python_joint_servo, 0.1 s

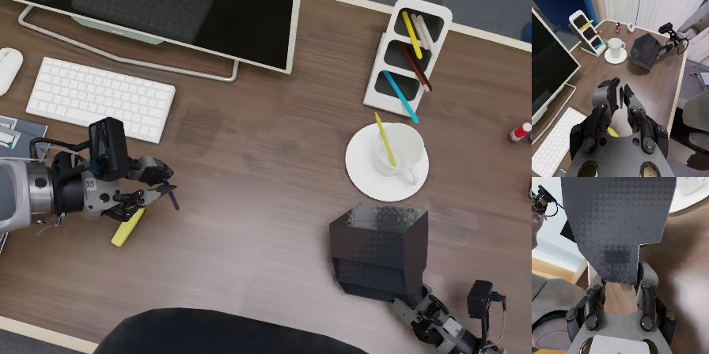R joints -45 -23 -13 -80 -19 -49 -41, 302 -222 76, 47 88 -12, 58 -41 -70, 49. L joints 115 -18 -111 -129 22 -32 -21, 343 175 327, 41 -80 -43, -89 -46 0, 6. Camera 190 -4 1034, 27 7 -96, 25 -97 0
right.servo_j([-0.794, -0.402, -0.218, -1.400, -0.326, -0.856, -0.714])
right.gripper.move(0.049)
left.servo_j([2.011, -0.315, -1.936, -2.257, 0.386, -0.563, -0.375])
left.gripper.move(0.006)

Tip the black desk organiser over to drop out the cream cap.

right.servo_j([-0.793, -0.404, -0.216, -1.400, -0.326, -0.858, -0.719])
right.gripper.move(0.006)
left.gripper.move(0.000)
